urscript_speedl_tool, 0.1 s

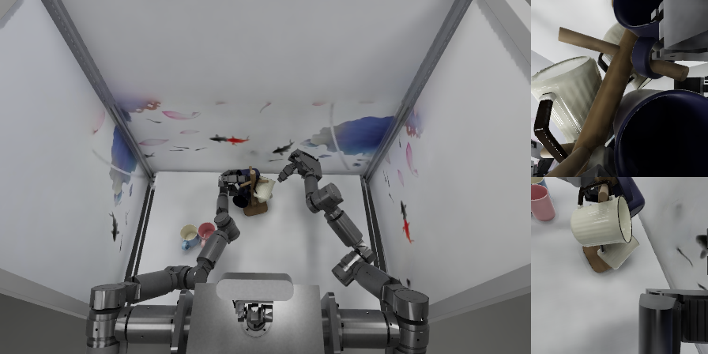R 114 1111 738, -64 77 0, -52 -43 -74, 124, tips -62 -27 152, -103 -169 146, -78 -190 142, -6 -90 64. L -88 1215 768, 97 -2 24, -13 79 59, 73, tips -58 70 137, -76 160 130, -45 166 130, -11 105 32. Camera 1418, 1 84 54, 100 -1 0

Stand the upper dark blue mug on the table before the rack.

speedl(in_tool([0.000, 0.000, 0.000, 0.00, 0.00, 0.00]), a=5) # right
rq_move(0) # right
set_thumb([0.000, 0.000, 0.000]) # right
set_index([0.000, 0.000, 0.000]) # right
set_middle([0.000, 0.000, 0.000]) # right
set_ring([0.000, 0.000, 0.000]) # right
speedl(in_tool([-0.033, -0.044, 0.002, -0.01, 0.05, 0.06]), a=5) # left
rq_move(145) # left
set_thumb([0.000, 0.000, 0.000]) # left
set_index([0.000, 0.000, 0.000]) # left
set_middle([0.000, 0.000, 0.000]) # left
set_ring([0.000, 0.000, 0.000]) # left
